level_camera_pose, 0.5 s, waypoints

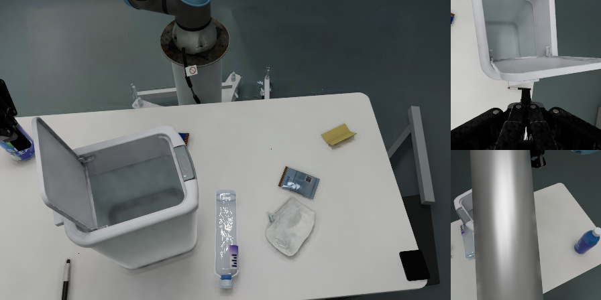R -310 517 283, 29 92 -27, 21 -34 -92, 0. Camera 979, 1 89 46, 100 -1 0
R423629321529592473521466408000

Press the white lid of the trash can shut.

R430631323527593474523468408000
